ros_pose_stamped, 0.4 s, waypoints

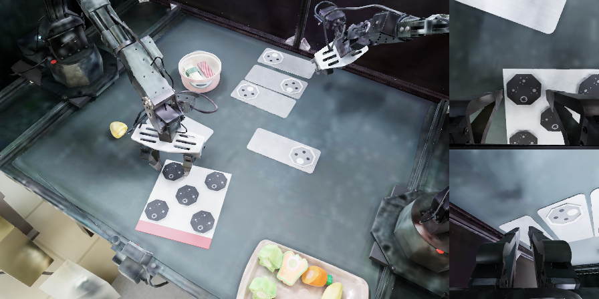R 328 -105 54, 27 46 -84, -86 50 0, 10. L -123 63 19, -1 0 -100, 28 -96 0, 58. Camera -434 -263 683, 51 31 -81, 52 -86 0
right_pose: {position: {x: 0.3282, y: -0.1053, z: 0.0542}, orientation: {x: -0.479, y: 0.832, z: 0.140, w: 0.242}}
right_gripper: {position: 0.0099}
left_pose: {position: {x: -0.1227, y: 0.0631, z: 0.0191}, orientation: {x: -0.990, y: -0.141, z: 0.004, w: 0.000}}
left_gripper: {position: 0.0579}

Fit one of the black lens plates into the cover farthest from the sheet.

right_gripper: {position: 0.0095}
left_pose: {position: {x: -0.1232, y: 0.0638, z: 0.0150}, orientation: {x: -0.990, y: -0.140, z: 0.002, w: 0.003}}
left_gripper: {position: 0.0576}
